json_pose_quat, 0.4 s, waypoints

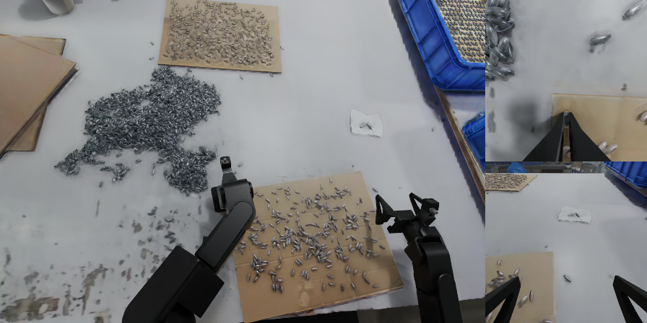R 444 -234 92, 94 0 -35, 0 -100 1, 99. L 486 227 19, 20 3 -98, 15 -99 0, 5. Camera 259 284 820, 39 -12 -91, -8 -99 10
{"right": {"position": [0.444, -0.234, 0.092], "rotation": [0.004, 0.822, 0.002, 0.569], "gripper": 0.099}, "left": {"position": [0.486, 0.227, 0.019], "rotation": [0.008, -0.992, -0.076, -0.100], "gripper": 0.005}}

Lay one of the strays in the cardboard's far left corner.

{"right": {"position": [0.443, -0.235, 0.090], "rotation": [0.003, 0.822, 0.002, 0.569]}, "left": {"position": [0.489, 0.226, 0.021], "rotation": [0.006, -0.992, -0.075, -0.098], "gripper": 0.000}}
